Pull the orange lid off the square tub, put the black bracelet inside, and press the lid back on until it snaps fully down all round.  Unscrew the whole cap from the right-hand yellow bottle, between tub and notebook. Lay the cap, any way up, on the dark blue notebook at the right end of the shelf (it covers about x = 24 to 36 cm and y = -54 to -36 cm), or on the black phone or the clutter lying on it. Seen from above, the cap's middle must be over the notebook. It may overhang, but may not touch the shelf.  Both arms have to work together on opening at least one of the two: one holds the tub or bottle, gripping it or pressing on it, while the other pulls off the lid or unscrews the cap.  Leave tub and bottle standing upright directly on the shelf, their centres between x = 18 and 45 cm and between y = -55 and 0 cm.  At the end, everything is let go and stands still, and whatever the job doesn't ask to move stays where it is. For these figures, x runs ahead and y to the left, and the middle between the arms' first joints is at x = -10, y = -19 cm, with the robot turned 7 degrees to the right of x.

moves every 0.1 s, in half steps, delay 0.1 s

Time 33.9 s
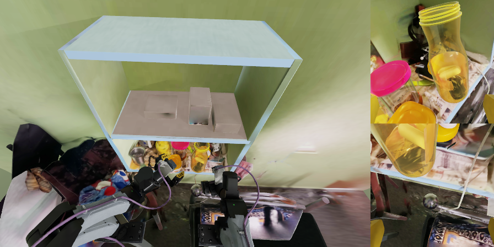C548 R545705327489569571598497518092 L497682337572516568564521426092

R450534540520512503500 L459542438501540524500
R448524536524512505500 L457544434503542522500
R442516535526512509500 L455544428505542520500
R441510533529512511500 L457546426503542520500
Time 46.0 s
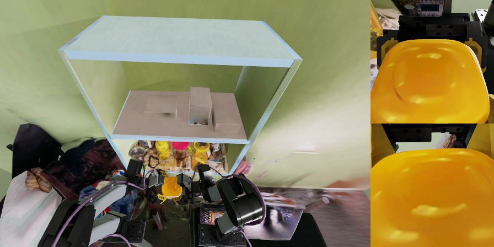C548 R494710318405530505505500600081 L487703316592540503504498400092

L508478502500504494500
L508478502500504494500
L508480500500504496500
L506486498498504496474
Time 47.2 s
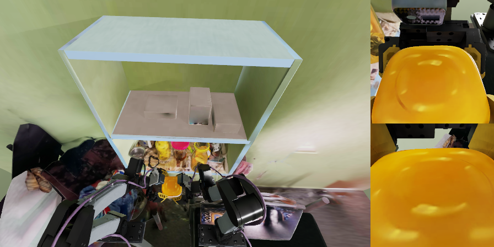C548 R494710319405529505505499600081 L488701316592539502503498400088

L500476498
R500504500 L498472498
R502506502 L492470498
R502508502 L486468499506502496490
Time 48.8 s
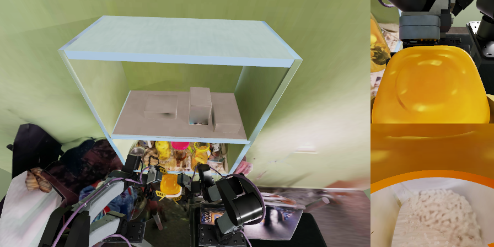C548 R494710319405530505505499600081 L487694316593537501501499400088

L498508500
L500504498
L500502498
hold
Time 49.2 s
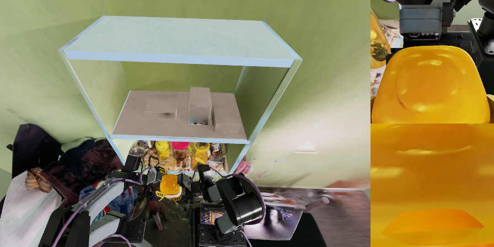C548 R494710319405530505505499600081 L487696316593538502502499400088

hold
hold
hold
hold
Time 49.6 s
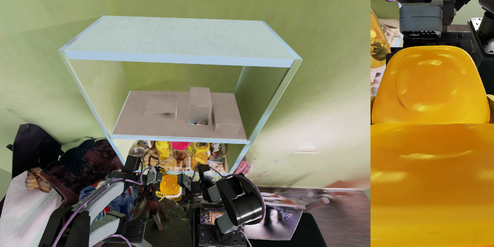C548 R494710318405529505505499600081 L487696316593538502502499400088

L476484501500486500490
L450472502500470502490
L432464501498456504490
L430468495492452504490
R499498512502516498490 L432478491486452503490
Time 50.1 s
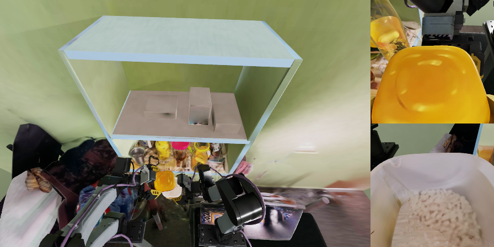C548 R494710318405529505505499600081 L479689318591537520519506402088

R497498522502532496490 L434484491480452499490
R494494544506546494490 L434486493480452499490
R489482569512556495490 L434482493482452497490
R490474591516562497490 L434476495488452497490
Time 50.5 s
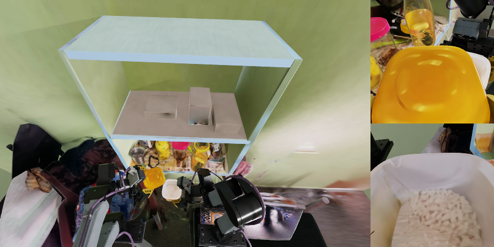C548 R494713317407534512515505599080 L467686318581538544546503411088

R492472596514566499490 L432468497496454498490
R497474600514570501490 L434466497498458498490
R500476598512570503490 L436466495500460498490
R506480598510572506490 L440464493504462498490
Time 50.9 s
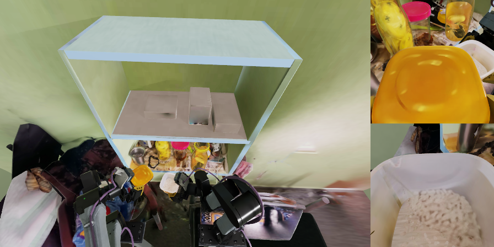C548 R492713326415538537541502591080 L451684320560542568575501434088

R509474600512572507490 L442466495504464496490
R511470600514574509490 L444466497506464494490
R511464600519574513490 L442464501506464494490
R509458602523574515490 L440462503508462494490
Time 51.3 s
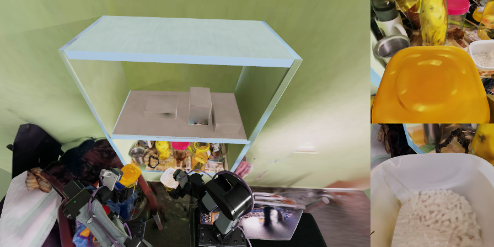C548 R493717332429542557563502577080 L439682319539543581590501456088

R511454600525574517490 L436460505508462496490
R512450594527574517490 L432462507508460496490
R514452587529576519490 L430462509508458496490
R518456579529574519490 L422462512508454496490
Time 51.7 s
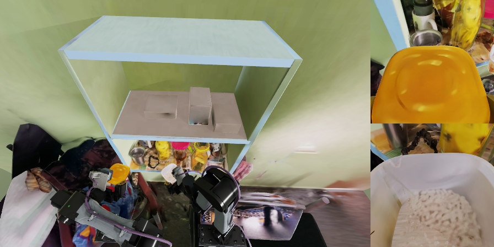C548 R493719340447541575581499558080 L429680319520543588598499478088

R519462573529574519490 L414460512508450502490
R521462573527566519490 L404462510508448502490
R517466571525560517490 L398466509506444502490
R513472569523548515490 L394472507504442502490
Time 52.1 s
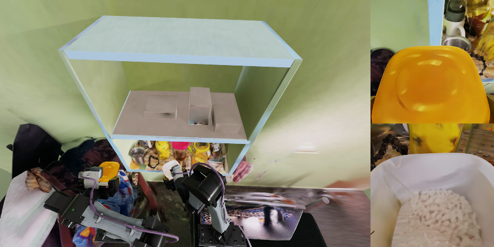C548 R494722347467537587593496537080 L418676320498540592600500502088

R507482566521538513490 L394476507502442502490
R506486552517530511490 L418478506502456502490
R510492540512524509490 L444478505504472504490
R513496527510520506490 L462482504504482506490
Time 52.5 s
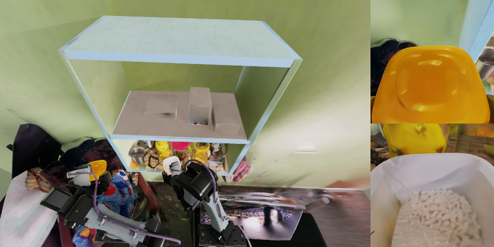C548 R492722352474533591596497529080 L408675321479541589597497524088

R515502521508518504490 L474484503504490508490
R517506519506518500490 L480486505502494508490
R519512517504518498490 L484486505502496508490
R519510515502518498490 L486486505502498508490
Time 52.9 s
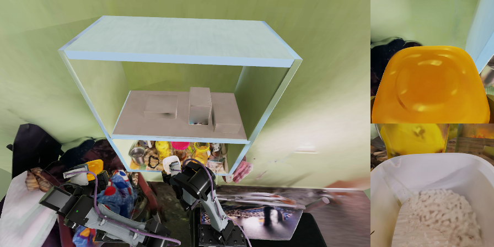C548 R492723353474531592596498528080 L406675321476541588596497528088

R521510513502516498490 L490490502502498506490
R521510511502516496490 L494492502
R521510511502516496490 L496496502
R521510511502516496514
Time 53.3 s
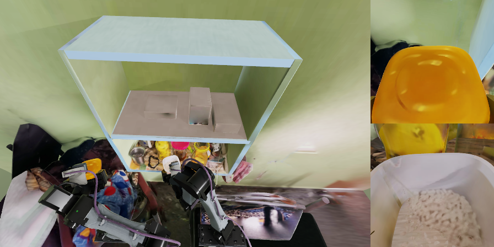C548 R492723354474530592596498527080 L405673321474539588596500529088

R521510511502516496513
R520510509502514496511
R513494511504512502500
R507486512506508504500
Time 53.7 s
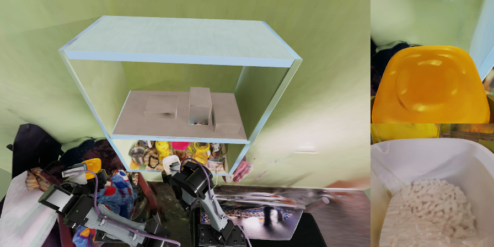C548 R494726354480532592597496523092 L404673322473539588596500529088

R502488508504506504500
R500490506
R498492504
R503492476500494500500
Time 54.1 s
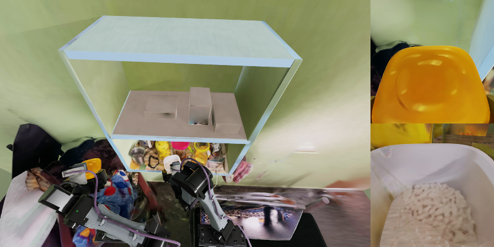C548 R494725355482531593598496520092 L404673322473539588596500529088

R508490450496490496500
R515488427494484494500
R510480417496480494500
R496464418498482496500
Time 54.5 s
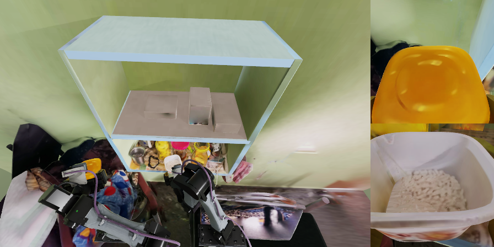C548 R498725348481534592597494523092 L404673322474539588596500529088

R484450419498484498500
R483452439500490500500
R472462457498496498493
R462480468494500490493
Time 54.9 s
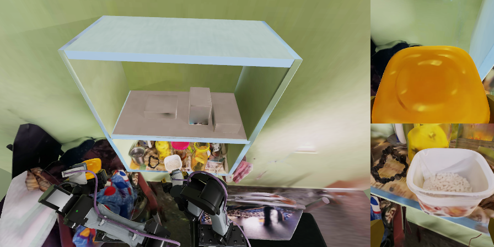C548 R494716338473532591595495530089 L404673322474539588596500529088

R451478472494500490500
R435472485496500494488
R434480493496502492488
R430488497496502490494
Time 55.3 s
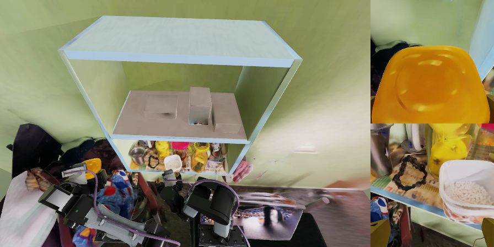C548 R484711336472533590595495531077 L404673322474539588596500529088

R450494494496500490500
R456506500494504492494
R462514504492508492494
R454510506492510494500
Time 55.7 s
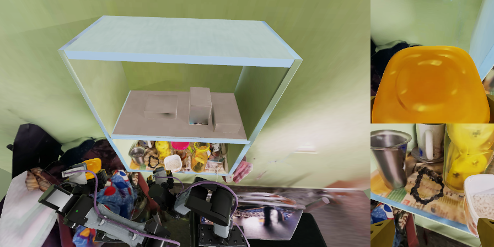C548 R473708338475533591596496528069 L404673322474539588596500529088

R460506502494508496500
R472510503494510498500
R482518505494512496500
R486516507494512498500
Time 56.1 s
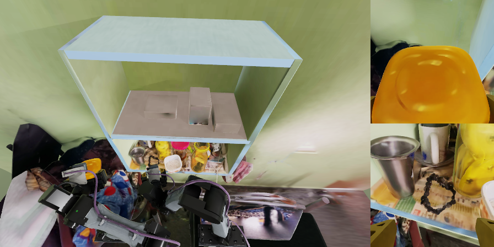C548 R467707340479534592598499522069 L404673322474539588596500529088

R488512505494510498500
R490510504494510500500
R490512504496510498500
R490512504496510498500
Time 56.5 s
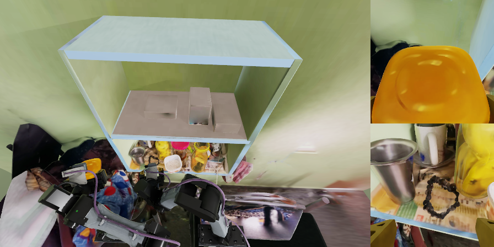C548 R464707342484535592599503516069 L404673322474539588596500529088

R494512502496508498500
R498510498496504496500
R500510496496502494500
R500512494498500494500
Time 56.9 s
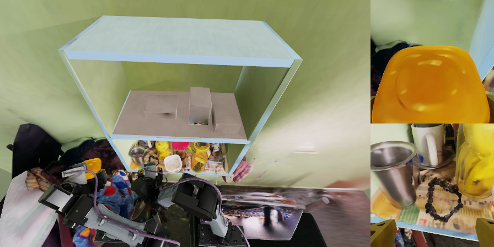C548 R463707343486535593599505513069 L404673322474539588596500529088

R500510494498500494500
R500510494498500494500
R500508494498500494500
R500506494
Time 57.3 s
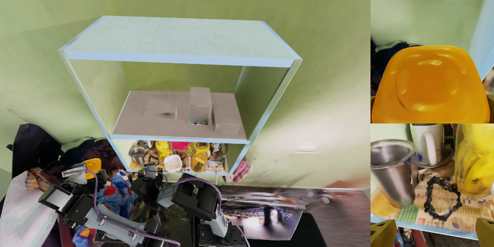C548 R464708343487536592599504512069 L404673322474539588596500529088

R498504494
R498502496
R498502496
hold
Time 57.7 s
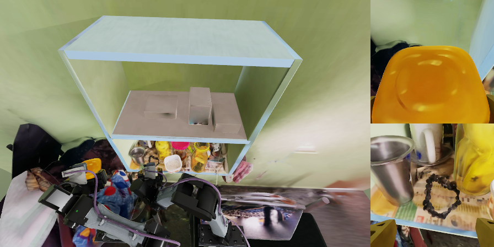C548 R464709343488537592599502512069 L404673322474539588596500529088

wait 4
R501524514498500496500
R501546528498502492500
R500562540496502490500
R500560550498504492500
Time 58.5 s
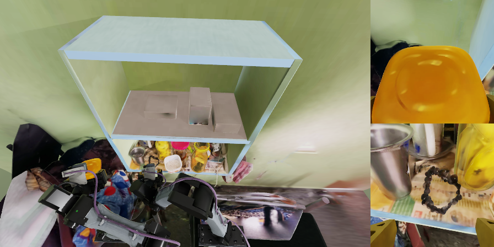C548 R464716344491540591599496511069 L404673322474539588596500529088

R496542554
R488530553500500504500
R484518549500500506500
R482510547500500508500
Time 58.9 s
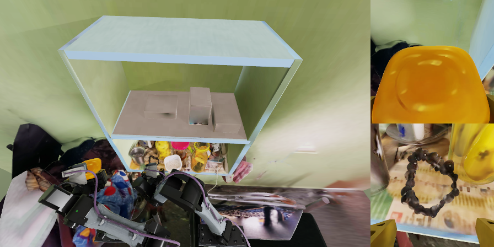C548 R466724351497541591599492507069 L404673322474539588596500529088

R484502535502500508500
R487502531500500508500
R489504529500500506500
R491502530500500506500
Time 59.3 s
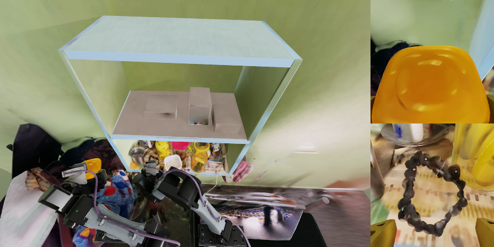C548 R464725355499540592600493504069 L404673322474539588596500529088

R495504528
R497506526
R497506524500498504500
R495508526
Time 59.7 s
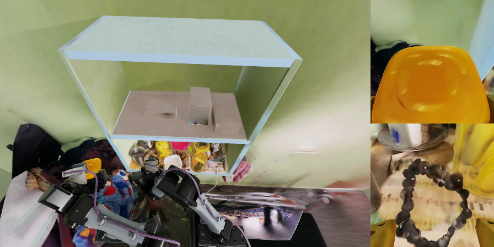C548 R464726358500539592600495502069 L404673322474539588596500529088

R495508524500498504500
R497508518
R497508512
R498508508
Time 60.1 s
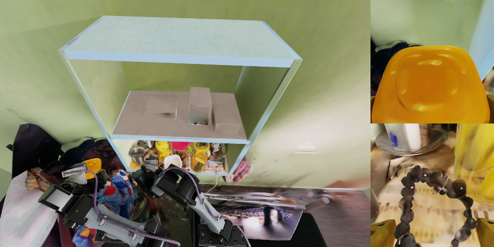C548 R463726360501539592600496501069 L404673322474539588596500529088

R498508508
R498508508
R498508508
R498506504
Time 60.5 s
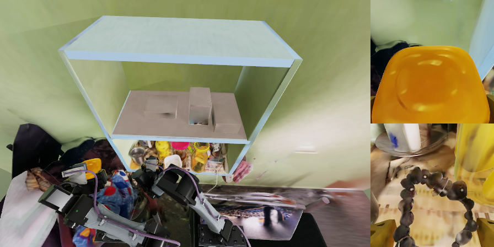C548 R463726361500538592600497501069 L404673322474539588596500529088

R500506500
R500506498
R500506498
R500506496
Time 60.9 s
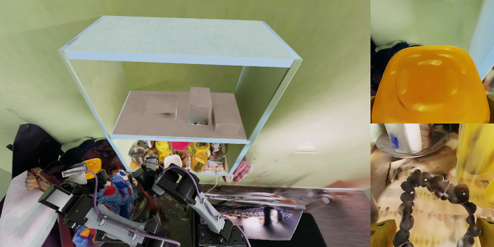C548 R463726362499539592600497502069 L404673322474539588596500529088

R502506496
R502506496
R502506496
R502506496
R502506498
R502506498498500498470
R502506498498500498470
R504506498498502496484
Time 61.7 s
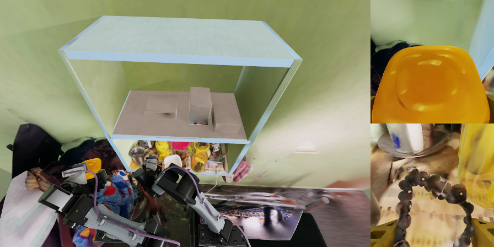C548 R463726362498539592600498503054 L404673322474539588596500529088

R504506498498502498485
R504506498498502498485
R504504498
R502504498
R502490496500500500490
R504478494502500502490
R505464476502496502490
R506452462502494504490
R508434446500488504490
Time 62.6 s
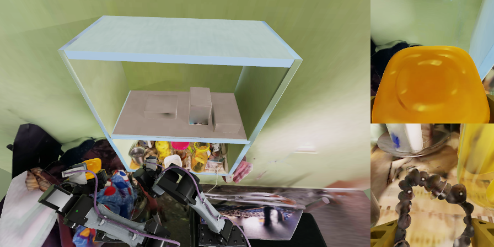C548 R464726361498539592600497503054 L404673322474539588596500529088

R501420438502486506490
R504390450496482508490
R506362466490480510490
R513342479486478511490
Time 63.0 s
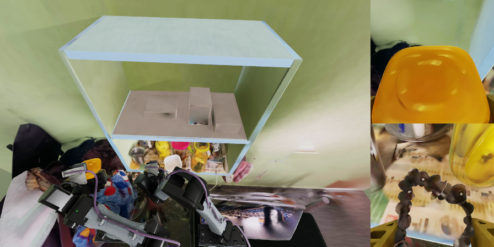C548 R467719350492547588599491514054 L404673322474539588596500529088

R519342481482476507490
R547380484478478499490
R563412485476480495490
R576438493478486495490
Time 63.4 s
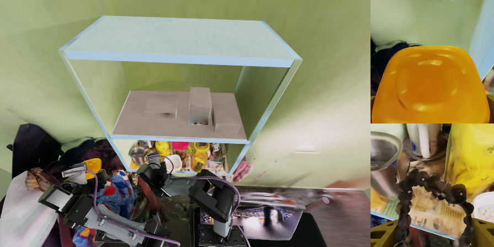C548 R473701348483558580597495524054 L404673322474539588596500529088

R582454494482490499490
R570466495488492501490
R562472495492494502490
R550468500494494506490
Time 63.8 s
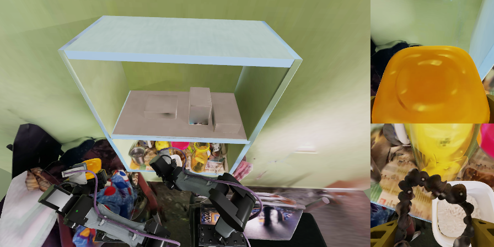C548 R485700347485568572596493526054 L404673322474539588596500529088

R544462504498496508490
R536456508502496510490
R518456507506496510490
R507464512507498512490
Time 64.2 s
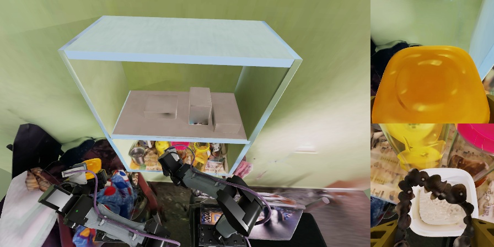C548 R493701347487574566596493527054 L404673322474539588596500529088

R499470516507500514490
R497470520507502516490
R497472524507504516490
R493476524507504516490
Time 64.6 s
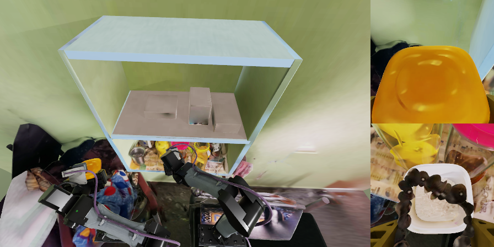C548 R495702347486577563596495527054 L404673322474539588596500529088

R491478526507506514490
R489476529507506516490
R487466527511506516490
R485456529515504517490
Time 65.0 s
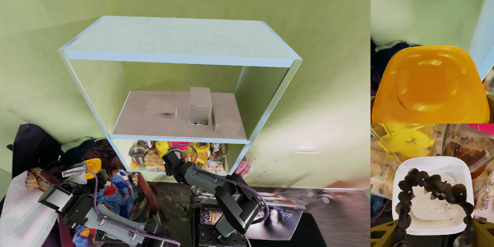C548 R496706348488580559597496525054 L404673322474539588596500529088

R483450527517504517490
R483450527517504517490
R483450527517504515490
R483450527517504515490
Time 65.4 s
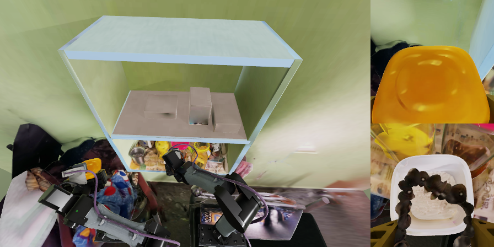C548 R496706348488580559597496525054 L404673322474539588596500529088

R483450527517504515490
R485454525517502515490
R487460521515502511490
R491470514510500510490
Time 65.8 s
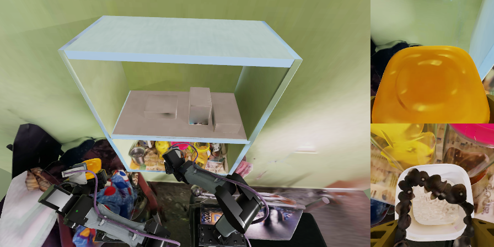C548 R495703349486577562597499524054 L404673322474539588596500529088

R494484508506500504490
R498494502
hold
hold
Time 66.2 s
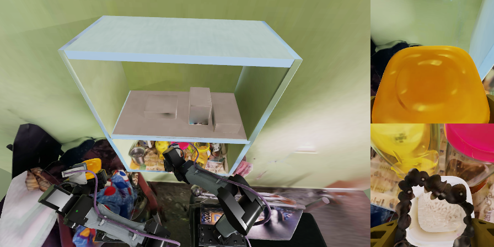C548 R494700351483574565597501524054 L404673322474539588596500529088

hold
R499512512498500496490
R495524524494498492490
R495536526492498490490
R499554518487498487490
R504564500485496487490
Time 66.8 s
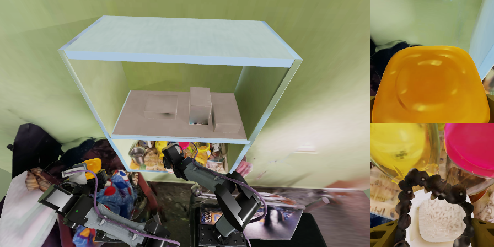C548 R493700355484574565597501522054 L404673322474539588596500529088

R502560496485494487490
R502556496485494489490
R502558496485494489490
R502548494488496491490
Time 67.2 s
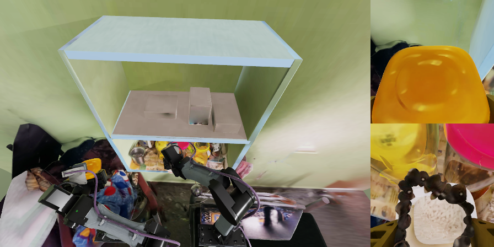C548 R493706355487577562597498522054 L404673322474539588596500529088

R502538494490496492490
R500530494492496494514
R500530494492494494511
R500530494492496494508
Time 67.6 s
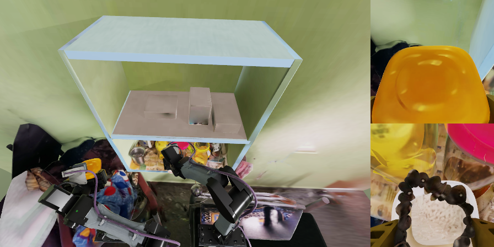C548 R493707355488578561597498522066 L404673322474539588596500529088

R500530494492496494500
R502528494492496494500
R502518494494496496500
R502508496
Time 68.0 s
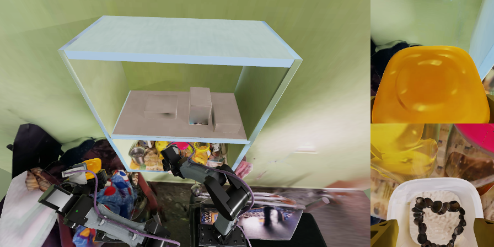C548 R493710355489580559597496523065 L404673322474539588596500529088

R502504496
R502490494502500500500 L527510513496508500490
R504478494504500502500 L551520528494516498490
R504464492506500506500 L570528537490520496490
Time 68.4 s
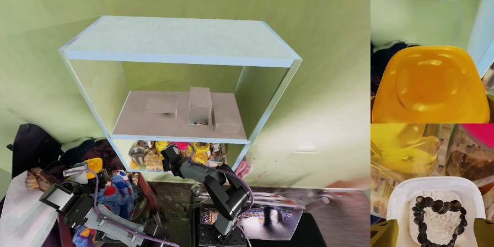C548 R493710355488580559597497524065 L409674324481540589598500521088

R504464492508500506500 L543530522492508496490
R509452476508500504500 L531538521490500494490
R516450459 L531538523490498496490
R524450445504502496500 L549536532492506496490
